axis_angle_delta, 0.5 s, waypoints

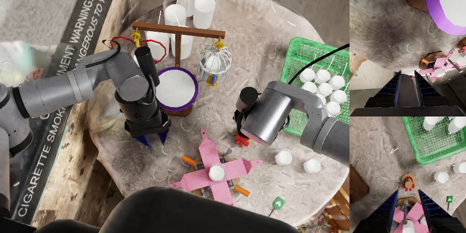R 416 -150 113, 24 -10 -97, -39 -92 0, 57. L 301 111 112, -24 -27 -93, 40 -90 16, 39. Camera 138 7 914, 30 9 -95, 27 -96 0

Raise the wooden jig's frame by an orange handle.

right position: 0.0 0.0 0.0; gripper: 5.6
left position: -0.1 -3.8 -0.1; rotation: -0.04 0.27 0.96 25.6; gripper: 4.0
